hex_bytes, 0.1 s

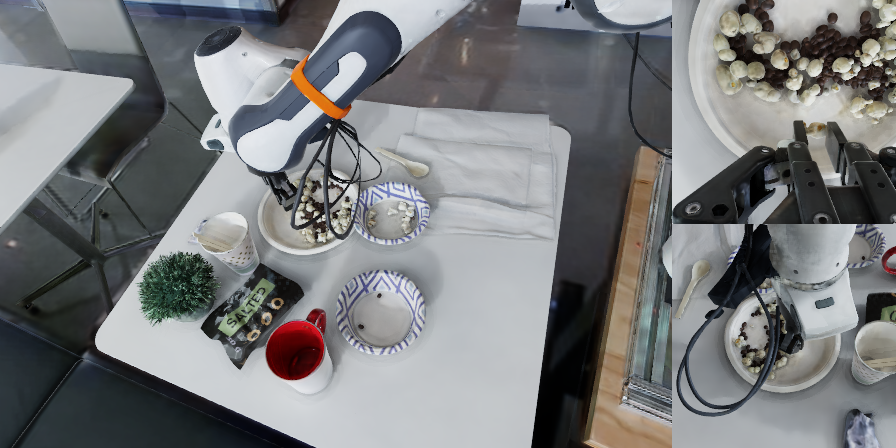R -199 619 504, 0 100 -1, 58 -1 -82, 21. Camera 686, -13 81 57, 99 16 0

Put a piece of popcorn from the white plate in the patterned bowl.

805803807800800800C30
